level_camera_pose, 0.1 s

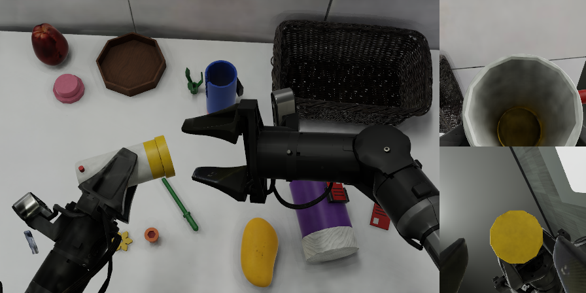R -27 600 265, -96 22 15, 13 88 -46, 72. L -114 610 249, 44 -7 90, 4 -99 -9, 48. Camera 951, 0 91 41, 100 0 0
R493650316404522515513588454072 L471652312544493590504401491048

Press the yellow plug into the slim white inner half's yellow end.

R495650314404523512515587454073 L473654313545496589511401490037
